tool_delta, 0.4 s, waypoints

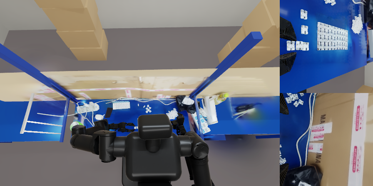R 271 1207 254, -14 59 79, 98 1 17, 95. L -64 1368 141, 81 59 2, 2 0 -100, 25. Camera 1390, -1 94 34, 100 1 0

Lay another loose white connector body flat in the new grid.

L530460493521485482499
